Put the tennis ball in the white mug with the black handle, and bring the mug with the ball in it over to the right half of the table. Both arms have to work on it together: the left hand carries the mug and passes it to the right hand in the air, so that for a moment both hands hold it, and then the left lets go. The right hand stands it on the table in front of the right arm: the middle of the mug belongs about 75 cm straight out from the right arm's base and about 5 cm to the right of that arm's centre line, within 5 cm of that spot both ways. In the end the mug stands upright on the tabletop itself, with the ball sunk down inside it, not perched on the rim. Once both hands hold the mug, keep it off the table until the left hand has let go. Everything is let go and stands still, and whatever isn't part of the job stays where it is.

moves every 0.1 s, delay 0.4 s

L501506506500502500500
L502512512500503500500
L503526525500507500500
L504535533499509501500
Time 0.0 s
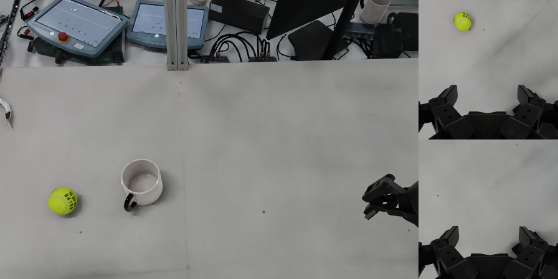C559 R577631285500600497578498437085 L411627279501600502577500436085

L504546542499512501500
L505550545498513501500
L505554546499516501500
L505554545498517501500
L505554544499514501500
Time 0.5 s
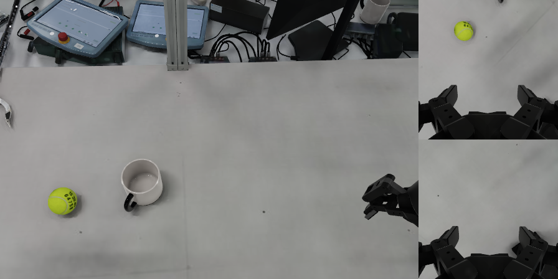C559 R577631285500600497578498437085 L413637291501600502569500428085

L504555544499510501500
L504551539499504501500
L503547535
L502534524
L501525516
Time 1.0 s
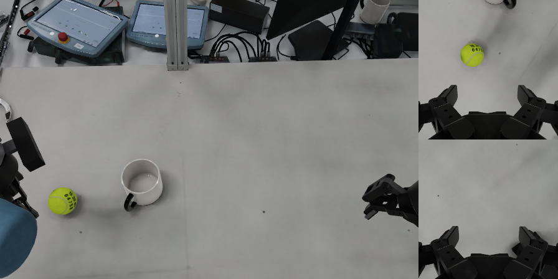C559 R577631285500600497578498437085 L416661313500600501552500414085

L500512506
L499506502
hold
hold
hold
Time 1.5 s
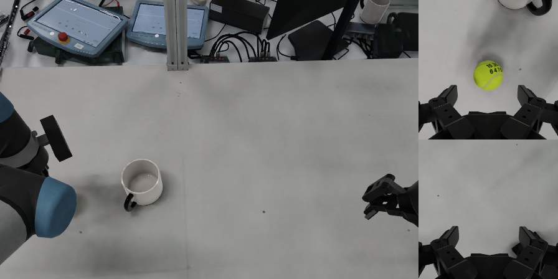C559 R577631285500600497578498437085 L417676323500600500551500414085

hold
L499510498
L500520497
L500533497
L500540497
L500537498
L500530498
L500515499
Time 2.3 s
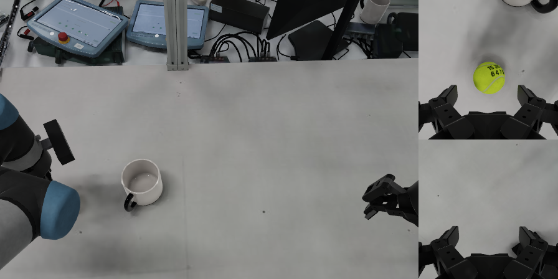C559 R577631285500600497578498437085 L417682323500600500551500414085

L500507498
L500501498
hold
hold
hold
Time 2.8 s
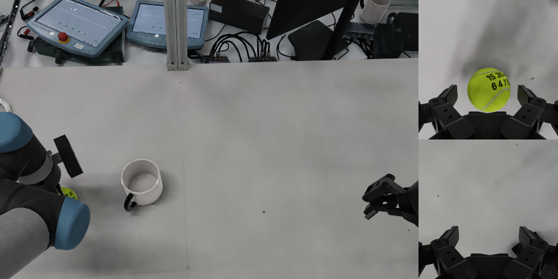C559 R577631285500600497578498437085 L417693323500600500551500414085

hold
L500500500500500500460
L500500500501500500460
L500499500501500500460
L501499500500500500460
L500499500500500500460
L500499501500500500460
L500491501500500500460
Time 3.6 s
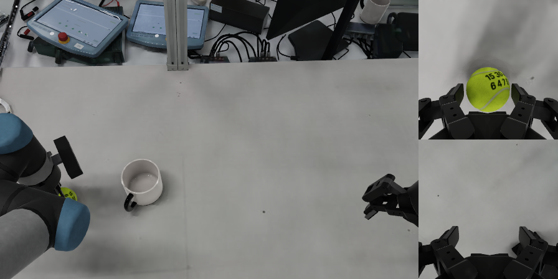C559 R577631285500600497578498437085 L417693322500600500551500414061

L500482500
L504465501
L507453503
L522445507
L534446510
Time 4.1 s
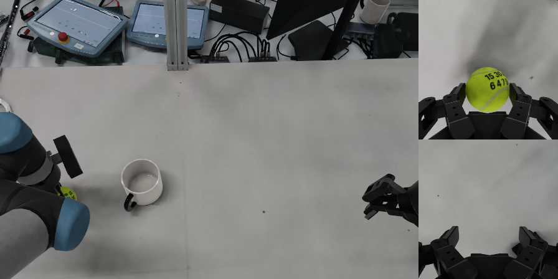C559 R577631285500600497578498437085 L417689322499600499551500414061

L552460515
L560473517
L567490518
L567497518
L561502517
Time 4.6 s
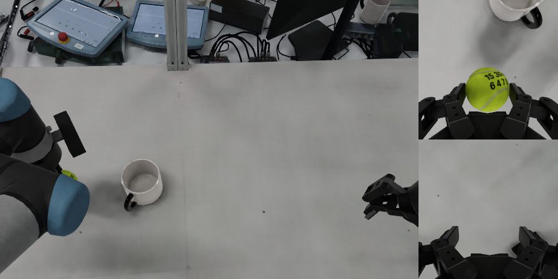C559 R577631285500600497578498437085 L431668326499600500551500414061

L555502516
L540502511
L529502508
L514501503
L506501502
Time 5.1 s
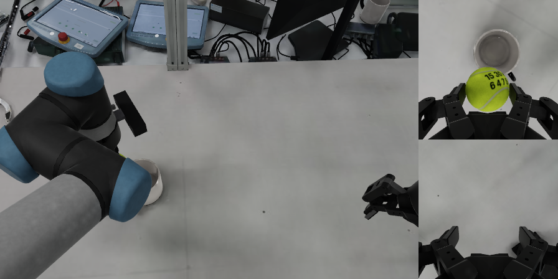C559 R577631285500600497578498437085 L457667333500600500551500414061

hold
hold
L501511498
L502521496
L502531496
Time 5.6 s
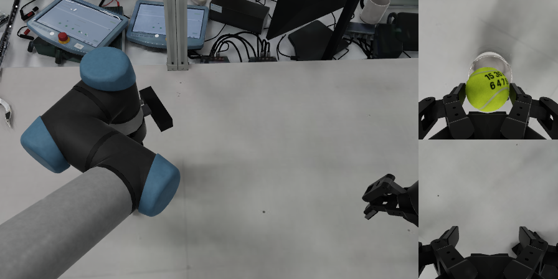C559 R577631285500600497578498437085 L464667335500600500551500414061

L501533497
L500528499
L500520499
L500510499
L500505499
L500502499
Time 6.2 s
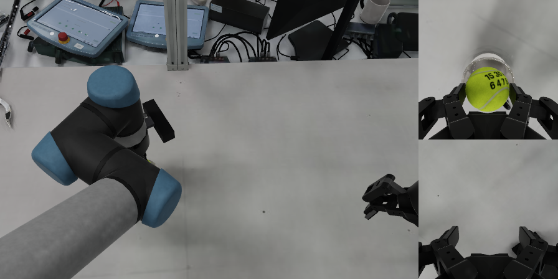C559 R577631285500600497578498437085 L464679334500600500551500414061

L500502499
L500502499
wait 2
L500501499500500500514
L500500500500500500513
L500500500500500500513
L500499500500500500508
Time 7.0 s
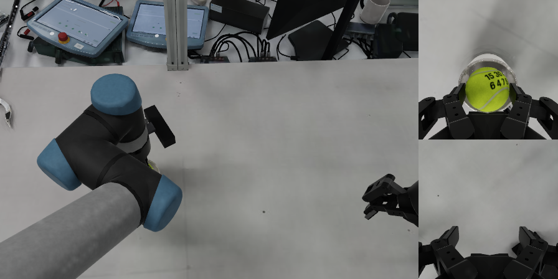C559 R577631285500600497578498437085 L464681334500600500551500414061

L498491501
L497482502
L493481505504500493500
L491485507509500486500
L486492510513500478500
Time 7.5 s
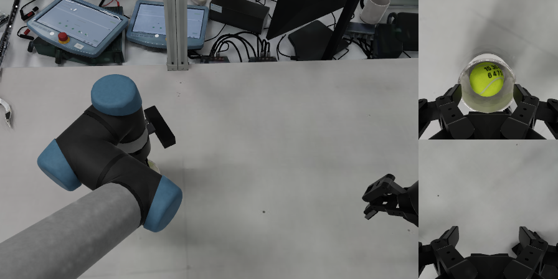C559 R577631285500600497578498437085 L464681334499600500551500414074

L484494512515500476500
L483497512514501476500
L484497511514500479500
L488498508510500484500
L490499506507500489500
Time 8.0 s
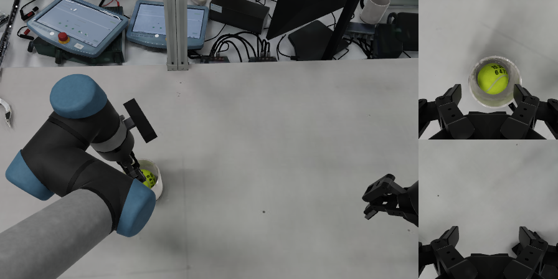C559 R577631285500600497578498437085 L459676338526595515551500414074

L495499503503500495500
L497500501
hold
hold
hold
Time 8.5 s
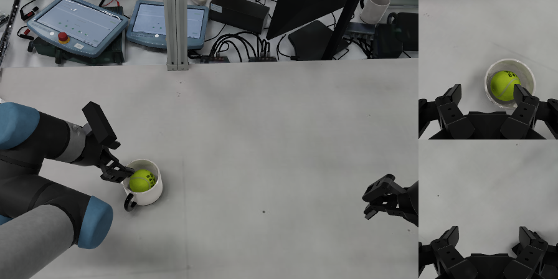C559 R577631285500600497578498437085 L455675341545586526551500414074

L500501500500500500460
L500502501500500500460
L501504501500500500460
L502505501500500500462
L502504501500500500476
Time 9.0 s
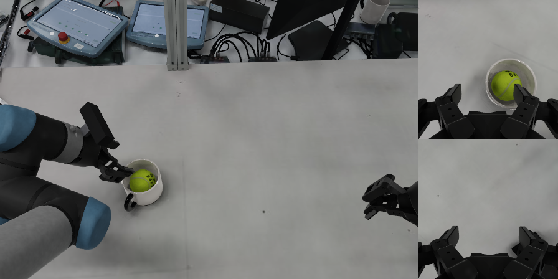C559 R577631285500600497578498437085 L455675341544586526551500414072

L502503501500500500489
L503507502
L505511503
L507514504
L508513505
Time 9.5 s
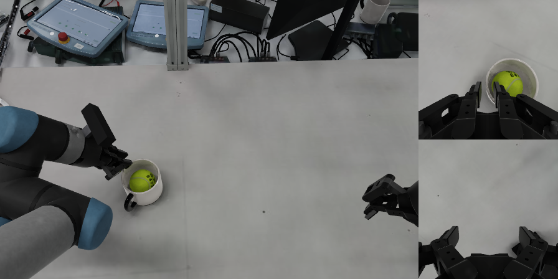C559 R577631285500600497578498437085 L455677341545586526551500414019

L508513505
L508512505
L505507504
L503502503
L501499502
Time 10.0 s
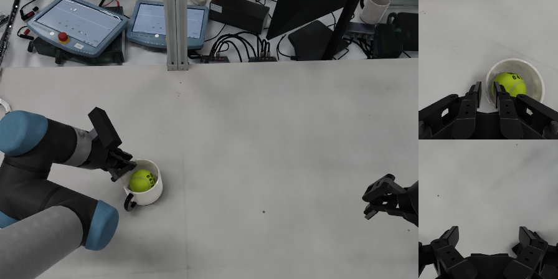C559 R577631285500600497578498437085 L458683342544586526551500414019

hold
hold
hold
hold
hold
R493501507499501501460 L500500500500500500481
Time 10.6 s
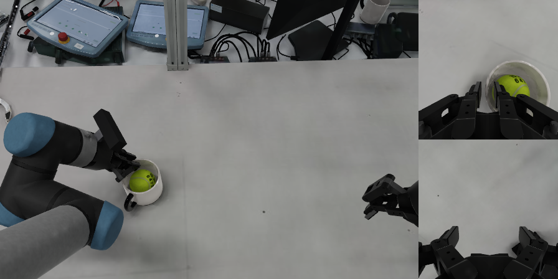C559 R577631285500600497578498437085 L459684343545586526551500414019

R485502513498502503460 L500500500500500500481
R469505527496505505460 L500500500500500500483
R459506536494506507460 L500500500500500500492
R449508546493508509465 L500500499500500500492
R446508549493508510476 L500500499500500500492
R443508551493509510489 L501491500
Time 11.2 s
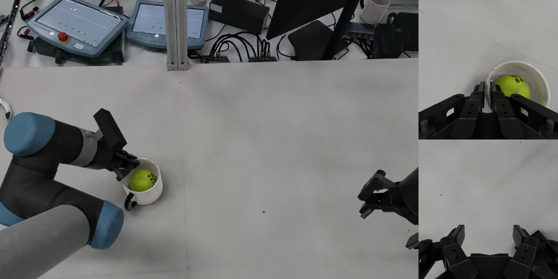C559 R570632291496600493575499434049 L459684343545586526551500414008

R443508551492509509500 L501482500
R443508551492509509500 L508466504
R443508551492508510500 L515456507
R443509551492509511500 L535457517
R443509550491509511500 L550467525
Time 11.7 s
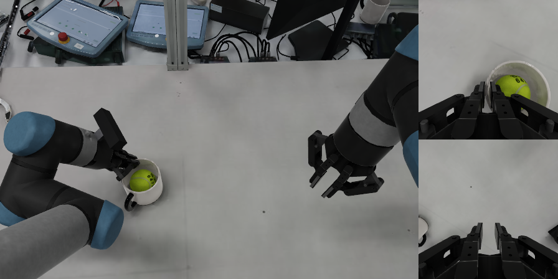C559 R545636313479596483566501425019 L459680343544586526551500414008

R442516546491510511500 L556482528
R441522541491510511500 L551492525
R447533527495506507500 L536498517
R453539516498502503500 L526499513
R468535504 L512499506
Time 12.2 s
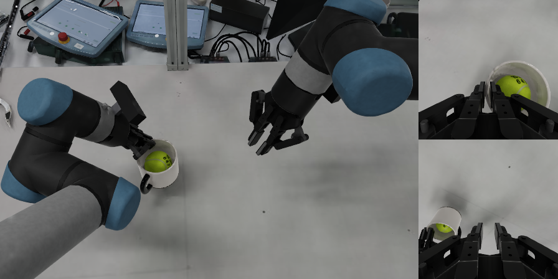C559 R521640334462589475555501417019 L475667351544586526551500414008

R479527499 L506499503
R491513498
R496506499
hold
hold
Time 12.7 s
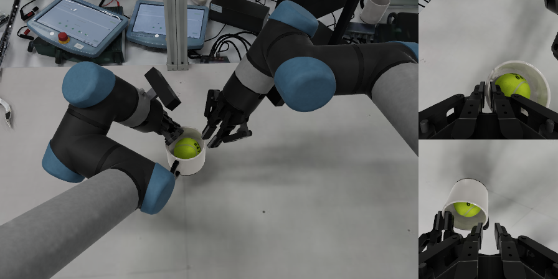C559 R503655341455586474551500414019 L486667356544586526551500414008

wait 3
R496508500
R493515499
R491519497
R492519496
R492517496
R492516496
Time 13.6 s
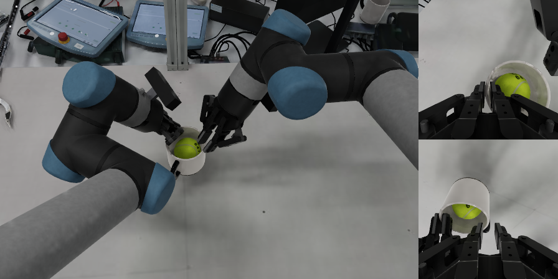C559 R501658340455586474551500414019 L486667356544586526551500414008

R492514496
R493514495
R496509497
R498505498
hold
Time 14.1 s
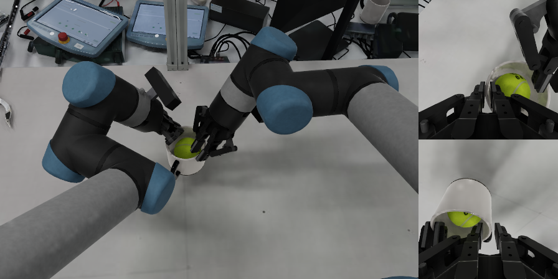C559 R497666339455586474551500414019 L486667356544586526551500414008

hold
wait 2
R500500499500500500481
R500500499500500500481
R500500500500500500482
R500499500500500500491
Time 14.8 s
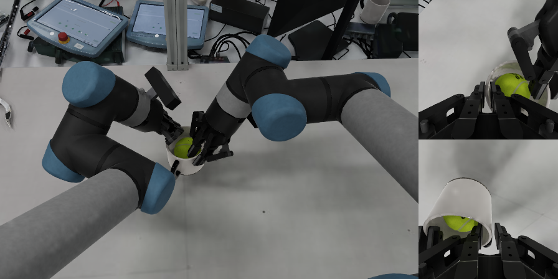C559 R496668338455586474551500414019 L486667356544586526551500414008

R500499500500500500491
R501499500500500500491
R501499500
R500499500
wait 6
L499500500500500500514
L499500500500500500513
L499500500500500500513
hold
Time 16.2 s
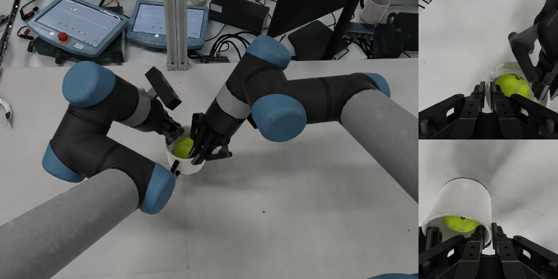C559 R496668338455586474551500414009 L486666356545586526551500414008

L495492497
L491483495
L482466489
L476455484
R508500505 L472448481
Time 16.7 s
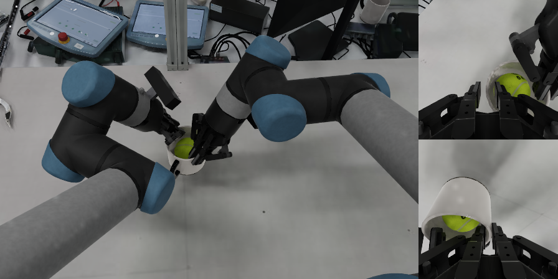C559 R496668338455585473551500414009 L486666356545585526551500414021

R516500508 L472449482
R532500516 L479462486
R542501520 L485473490
R557501527 L494488495
R563502530 L497495497
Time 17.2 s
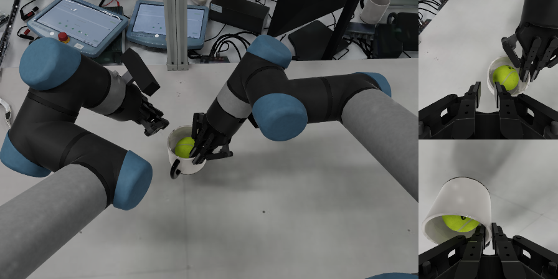C559 R498668339455586474551500414009 L475646350545585527551500414021

R568503532
R567504532
R568504532
R567504532 L501502499
R568504532
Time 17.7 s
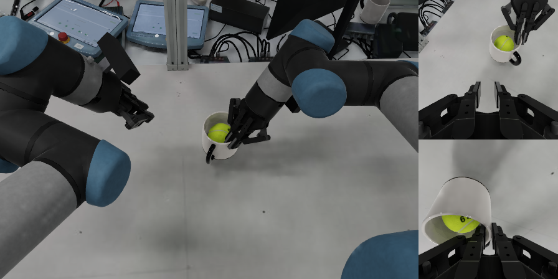C559 R523667351455586474551500414009 L472638348545585527551500414021

R567504532
R568504532
R567504531
R565506530
R563508529
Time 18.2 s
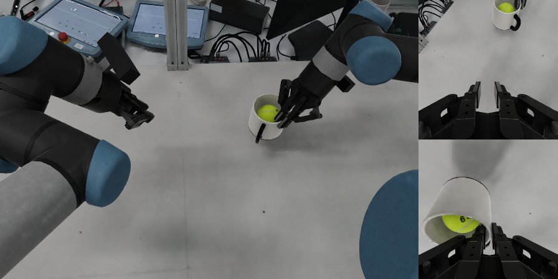C559 R554667365455586474551500414009 L472638348545585527551500414021

R552520524
R542531519
R524537510
R514536505
R504527501
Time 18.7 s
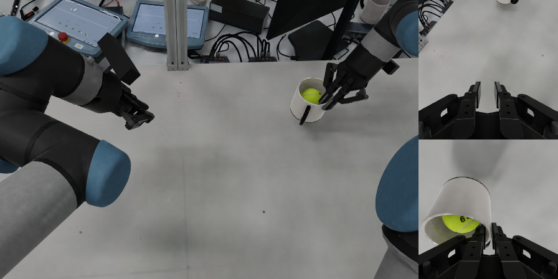C559 R583669379456586474551500414009 L472638348545585527551500414021

R502521500
R500515499
R500515498
R500511498
R500508499
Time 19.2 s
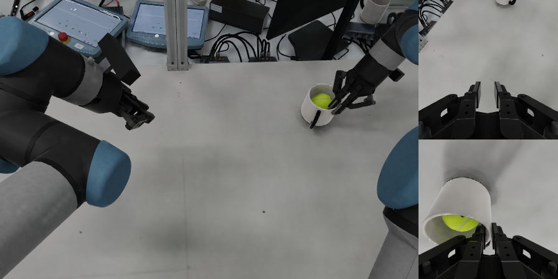C559 R589681382456586474551500414009 L472639348545585526551500414021

R500506499
R500506499
R500505498
R500505498
R500504499
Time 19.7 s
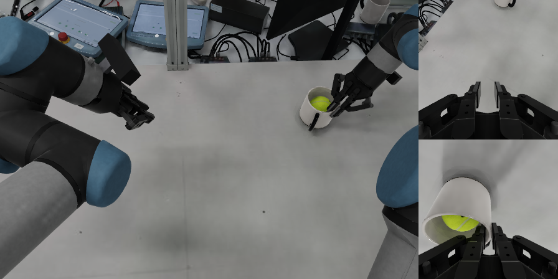C559 R589683382456586474551500414009 L472639348545585526551500414021

R501502500
hold
hold
hold
hold
R500500500500500500514
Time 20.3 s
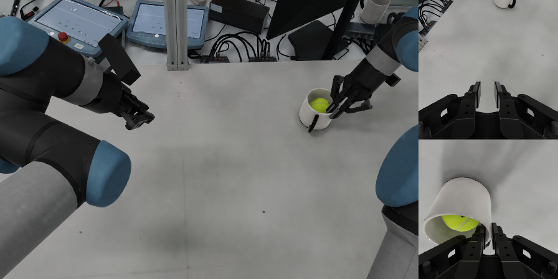C559 R589684382455585474551500414009 L472639348545585526551500414021

R500500500500500500512
R500500500500500500512
hold
R504492502
R508484505
R517468510
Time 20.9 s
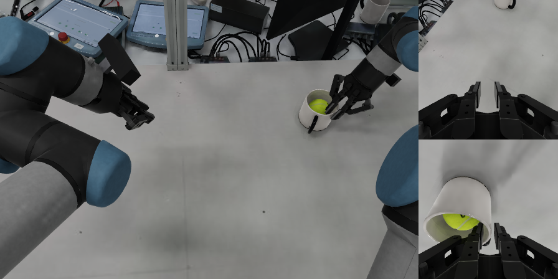C559 R589684382455585474551500414021 L472639348545585526551500414021

R522458513
R526451515
R525453515
R520464511
R514476508
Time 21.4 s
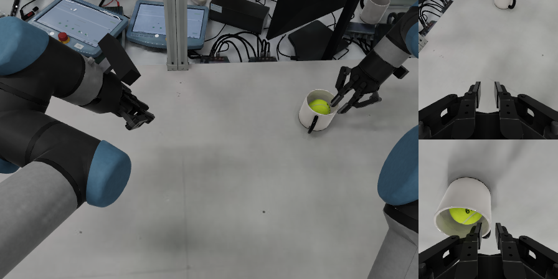C559 R595674385455586474551500414021 L472639348545585526551500414021

R506490503
R502497501
hold
hold
hold
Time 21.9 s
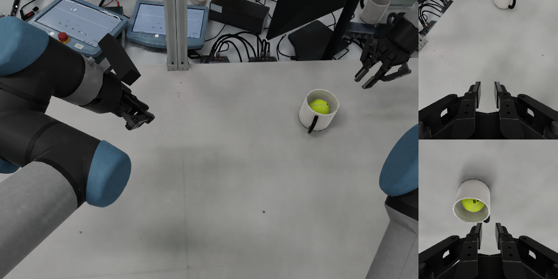C559 R603659390455586474551500414021 L472639348545585526551500414021

hold
hold
hold
hold
hold
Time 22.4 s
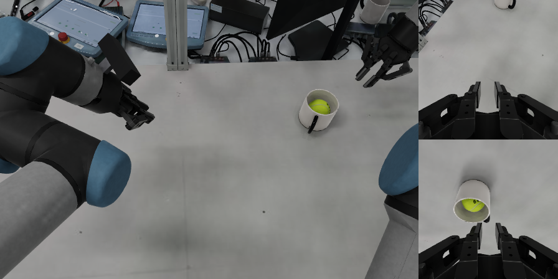C559 R603659390455585474551500414021 L472639348545585526551500414021

hold
hold
hold
hold
hold
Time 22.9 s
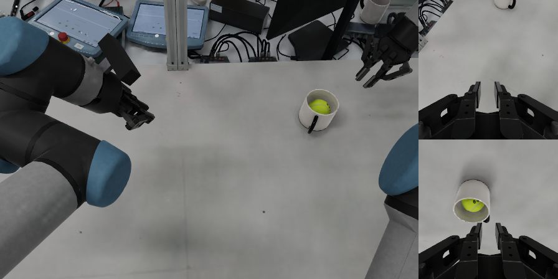C559 R603659390455585473551500414021 L472639348545585526551500414021

hold
hold
hold
hold
hold
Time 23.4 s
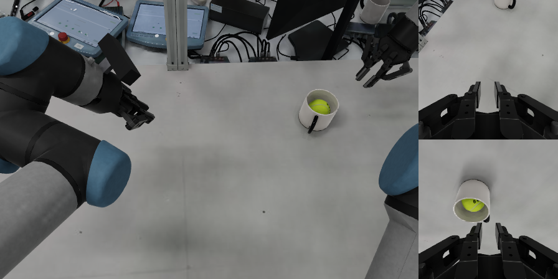C559 R603659390455585474551500414021 L472639348545585526551500414021

done
